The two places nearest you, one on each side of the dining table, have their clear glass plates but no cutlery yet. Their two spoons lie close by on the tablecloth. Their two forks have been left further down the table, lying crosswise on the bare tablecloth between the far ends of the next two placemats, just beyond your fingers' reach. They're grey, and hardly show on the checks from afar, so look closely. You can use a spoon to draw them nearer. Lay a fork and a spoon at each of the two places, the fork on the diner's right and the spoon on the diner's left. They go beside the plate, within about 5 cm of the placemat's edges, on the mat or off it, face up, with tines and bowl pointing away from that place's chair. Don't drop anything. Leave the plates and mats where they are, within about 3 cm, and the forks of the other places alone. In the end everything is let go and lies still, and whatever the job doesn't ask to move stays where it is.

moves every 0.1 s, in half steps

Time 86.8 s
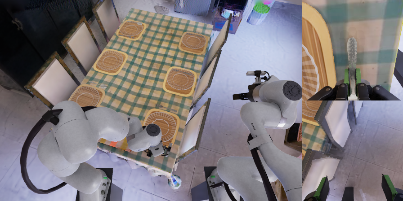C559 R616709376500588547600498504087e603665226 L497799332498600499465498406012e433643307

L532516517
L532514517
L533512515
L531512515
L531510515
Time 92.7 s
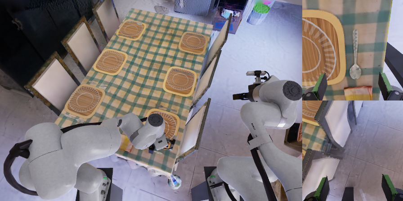C559 R616709376500588547600498504087e603665226 L502774335500600499466499406088e423638283

L496492500
L496494500
L498496500
hold
hold
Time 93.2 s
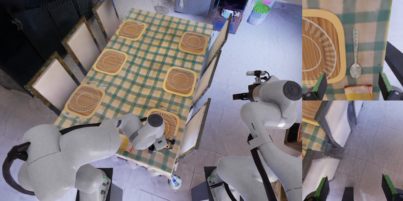C559 R616709376500588547600498504087e603665226 L501773335500600500466500406088e422638281

hold
hold
hold
hold
hold
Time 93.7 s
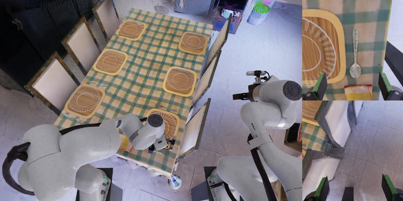C559 R616709376500588547600498504087e603665226 L501773334500600500466500406088e422638281

hold
hold
hold
hold
hold
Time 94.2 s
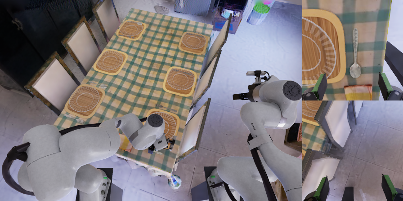C559 R616709376500588547600498504087e603665226 L501773334500600500466500406088e422638281

done
